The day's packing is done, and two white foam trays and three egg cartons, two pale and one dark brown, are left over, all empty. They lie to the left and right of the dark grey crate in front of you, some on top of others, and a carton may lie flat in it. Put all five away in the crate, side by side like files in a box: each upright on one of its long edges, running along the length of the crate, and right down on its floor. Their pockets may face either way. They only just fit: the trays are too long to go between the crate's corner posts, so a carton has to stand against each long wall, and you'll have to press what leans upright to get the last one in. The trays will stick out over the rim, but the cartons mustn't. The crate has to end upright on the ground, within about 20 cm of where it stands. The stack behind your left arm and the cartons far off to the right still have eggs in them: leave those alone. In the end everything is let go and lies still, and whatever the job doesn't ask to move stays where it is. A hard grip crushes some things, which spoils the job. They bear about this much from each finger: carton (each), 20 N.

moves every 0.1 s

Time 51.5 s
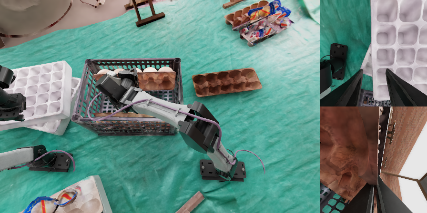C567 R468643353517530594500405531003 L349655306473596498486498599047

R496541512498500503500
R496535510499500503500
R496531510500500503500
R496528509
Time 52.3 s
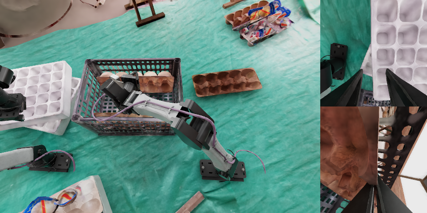C567 R467653356517530594503405530003 L349655306473596498486498599047

R498522507
R499522506
R499523506
R499523506
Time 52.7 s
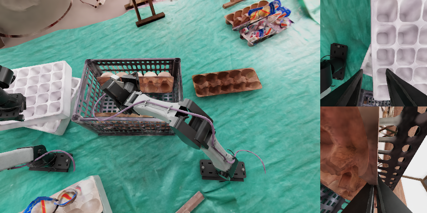C567 R467655357517530594504404529003 L349655306473596498486498599047

R499520506
R500519505
R500517504
R500516503
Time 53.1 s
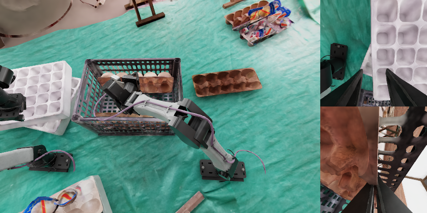C567 R467656357517530594504404529003 L349655306473596498486498599047

R499515503499499498533
R499515503499499498533
R500514503499499498520
R500509502
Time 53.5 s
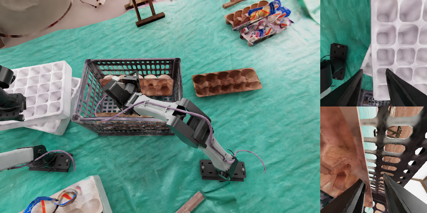C567 R467659358517530594502405530035 L349655306473596498486498599047

R500504501
hold
hold
hold
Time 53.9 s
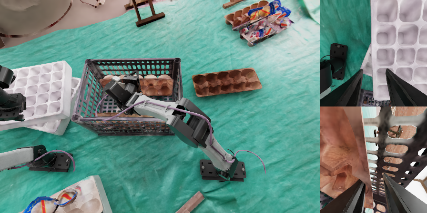C567 R467659358516530594502405530035 L349655306473596498486498599047

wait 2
R499500493495500500500
R498498486490500500500
R497495480485500500500
R496490477484500501500
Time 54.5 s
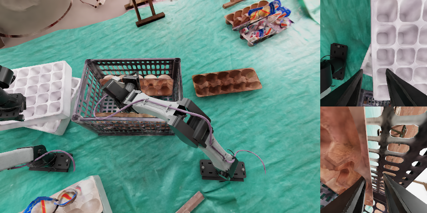C567 R466659356516537591502407538035 L349655306473596498486498599047

R496491472482496500500
R498495469480492498500
R501488471482487497500
R501471474485483499500
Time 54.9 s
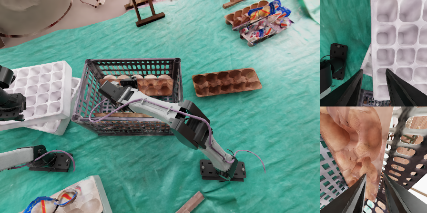C567 R465661350511554584495416554035 L349655306473596498486498599047

R501444480493481502500
R501427486498479504500
R505426495502484508500
R508432502504490512500
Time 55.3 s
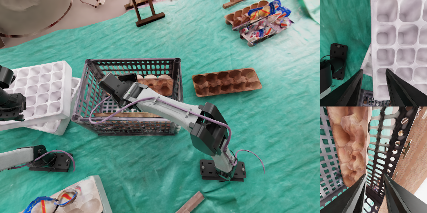C567 R465645346494557582490418556035 L349655306473596498486498599047

R516444509503499516500
R522453513501505520500
R527458514500509523500
R530458514500512526500
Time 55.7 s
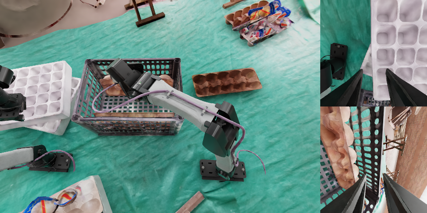C567 R471636351491556583504417556035 L349655306473596498486498599047

R533459513500515528500
R535460513499516529500
R537465512499517529500
R539469511498517528500
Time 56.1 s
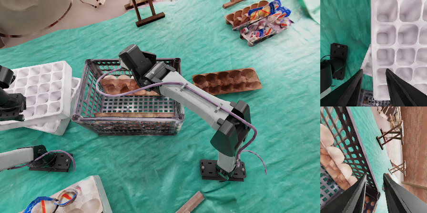C567 R482629358492554584532422554035 L349655306473596498486498599047

R541473510498517527500
R542476509497517526500
R544479508497518526500
R544481507497519526500
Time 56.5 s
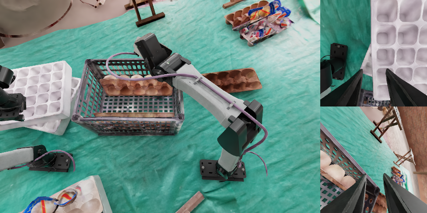C567 R495627363496556583557433548035 L349655306473596498486498599047

R545484505497519525500
R545486504498519525500
R545488502498519524500
R545489501498520524500
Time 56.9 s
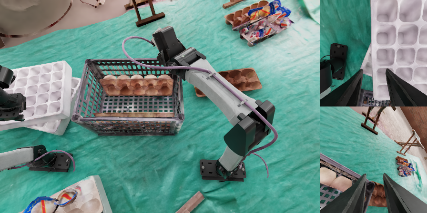C567 R509628367502559581577448536035 L349654306473596498486498599047

R544490500498520524500
R544492498498520524500
R545494496498521523500
R544495495498521523500
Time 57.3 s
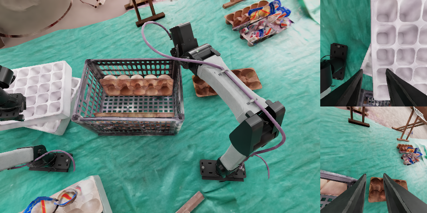C567 R522631369507562578590463522035 L349654306473596498486498599047

R543496494499521522500
R542498492499521522500
R541499490499522521500
R540499490499522521500
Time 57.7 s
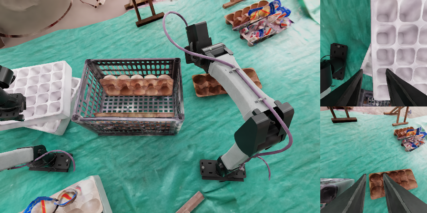C567 R537636370514568572598481499035 L349654306473596498486498599047

R539500488499522521500
R539502487499522521500
R538504485499523520500
R536504484499523520500
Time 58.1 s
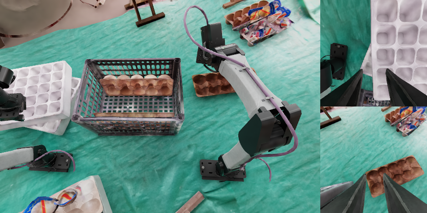C567 R551641368518573566597497476035 L349654306473596498486498599047

R534505483499523519496
R533506482499523519500
R532507481499523518500
R530508480499523518500
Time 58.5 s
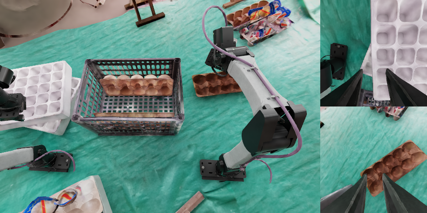C567 R562648364521579558588510454032 L349654306473596498486498599047

R529509479499524518500
R527510478499524518500
R526511477499524517500
R524512477499524516500
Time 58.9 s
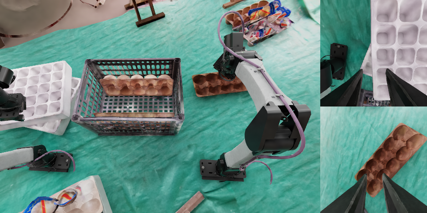C567 R572656359522585549572520433032 L349654306473596498486498599047

R522513476498524516500
R521513476498525516500
R520515475498525516500
R519518474497525515500
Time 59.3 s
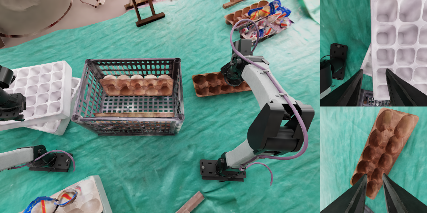C567 R579664353521589540550525417032 L349654306473596498486498599047

R515519474496523514500
R512516478496521512500
R508514480496518511500
R504508485497512508500
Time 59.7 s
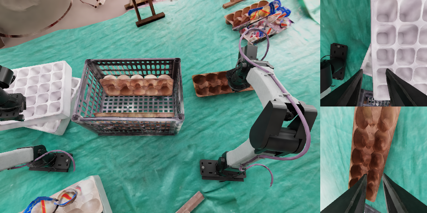C567 R584670348518592534530527409032 L349654306473596498486498599047

R502510485496510507500
R502510486496509506500
R502511486496509505500
R502510486496508505500
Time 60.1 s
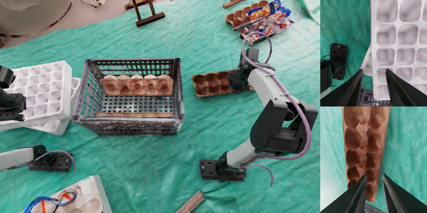C567 R585672345516594531523527406032 L349654306473596498486498599047

R502508488496508504500
R502506489497507504500
R503507489497507504500
R502507489496507504500
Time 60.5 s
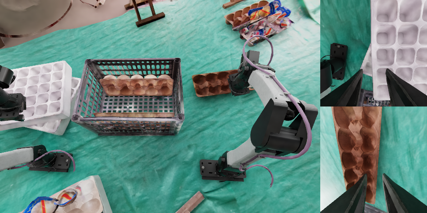C567 R586675343515595528516526405032 L349654306473596498486498599047

R501504491497505503500
R500502493498503502500
R499499494498502501500
R500499494498502501500
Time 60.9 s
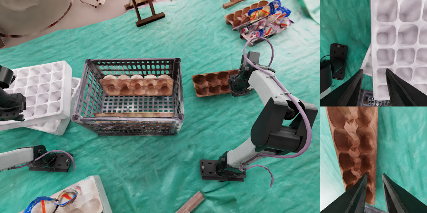C567 R586676343514595527513525404032 L349654306473596498486498599047

R500498494
R500498494
R500498495
R500498496
R500497498
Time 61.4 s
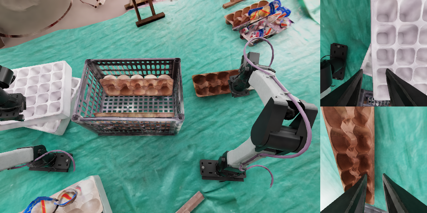C567 R586677341514596525512523403032 L349654306473596498486498599047

R500497499
R500497501
R500496502
R500496502
R500496502
R500496502
R500496502
R500496502
R500497502
R500497501
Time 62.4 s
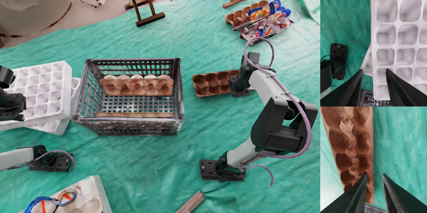C567 R586676341514596524511523403032 L349654306473596498486498599047

R500498501
hold
hold
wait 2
R502512505
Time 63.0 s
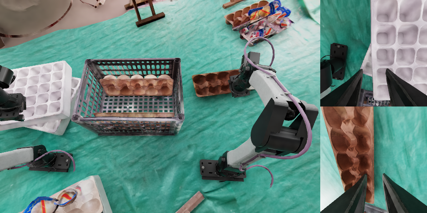C567 R586676341514596525511523403032 L349654306473596498486498599047

R503524509
R503525508
R503534506
R503538503497501501500
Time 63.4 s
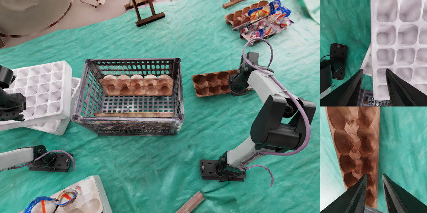C567 R587679345514595528512526404032 L349654306473596498486498599047

R503538502497501501500
R503536501497501501500
R503531500497500501500
R502528499497500500500
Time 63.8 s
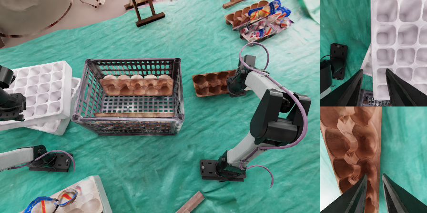C567 R588685347515595528511527404032 L349654306473596498486498599047

R502527498497500501500
R501526496496500501500
R501526495496500501500
R501526495495500501500
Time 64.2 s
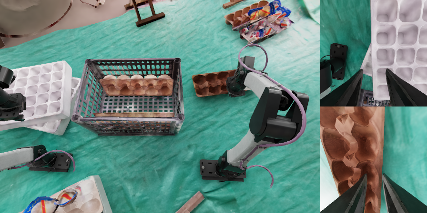C567 R588687348515595529511528404032 L349654306473596498486498599047

R500527495495500501500
R500525494495500501500
R500521494496500501500
R500518493496500501495
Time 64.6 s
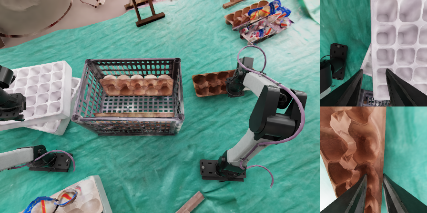C567 R588689348515595529511527404031 L349654306473596498486498599047

R500518492496500501495
R500518491495500501494
R499518491495500501494
R499516492496500501494
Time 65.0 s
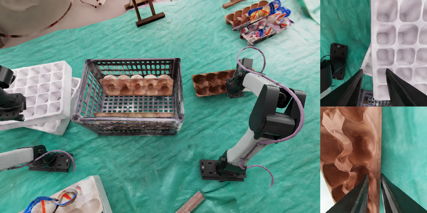C567 R588692347514595527510525404023 L349654306473596498486498599047

R499511494497500500494
R500504498499500500494
R501500501500500500494
R501499501500500500494
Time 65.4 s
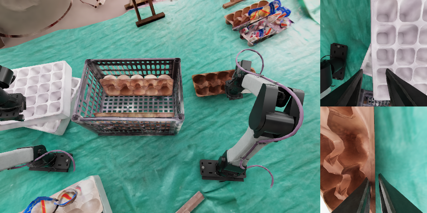C567 R588694346514596525510524403016 L349654306473596498486498599047

R500499501500500500494
R500499501500500500495
R500499501500500500495
R500499501500500500495
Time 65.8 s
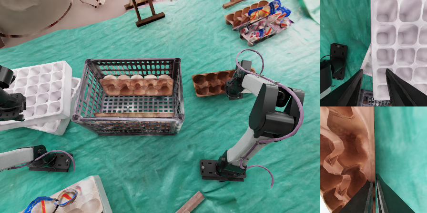C567 R588694346514596525510524403005 L349654306473596498486498599047

R500499501500500500495
hold
hold
hold
R500499500500500500507
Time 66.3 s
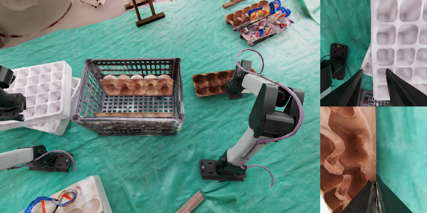C567 R588694346514596525510524403003 L349654306473596498486498599047

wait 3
R499482500500499499500
R499465500500498498500
R498451501500494494500
R498442501502490489500
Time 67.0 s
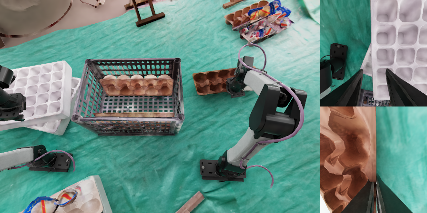C567 R589687347515596523512522403003 L349654306473596498486498599047

R497438501502486484500
R496441500502483481500
R497444501501481479500
R498445502501481477500
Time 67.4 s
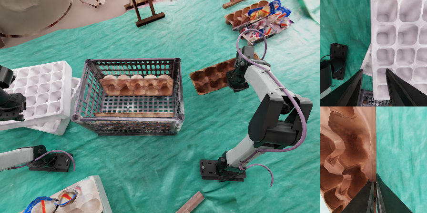C567 R586672348524593528531520407003 L349654306473596498486498599047

R498444504502480477500
R497442505503480477500
R496441506503480477500
R495440506503480476500
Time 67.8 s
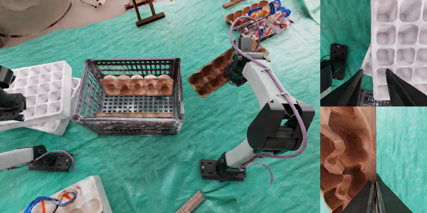C567 R583659351534587534553512416003 L349654306473596498486498599047

R493440507504480476500
R492440506504480477500
R490440506504481477500
R489439506504481477500
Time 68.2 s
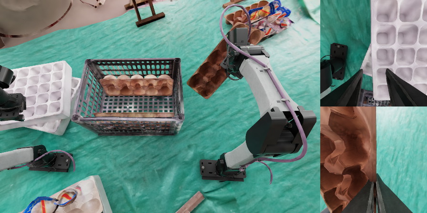C567 R580647353541581542569502428003 L349654306473596498486498599047

R486440505504481477500
R485441503504481477500
R483440502505481477500
R482440502505481478500
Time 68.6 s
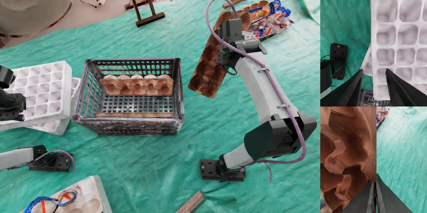C567 R572633356546572553584486447003 L349654306473596498486498599047

R480440501505481478500
R478441500505482478500
R476442498505482478500
R474443496505482478500
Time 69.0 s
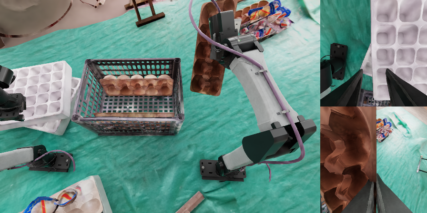C567 R563620358545563563589469467003 L349654306473596498486498599047

R473444495506482479500
R472445494506482479500
R470447492506482479500
R468447491506482480500
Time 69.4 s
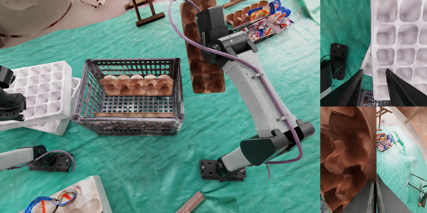C567 R553611359542556572587454484003 L349654306473596498486498599047

R468450490506483481500
R468452489507484482500
R479462491506489486500
R478466491506489486500
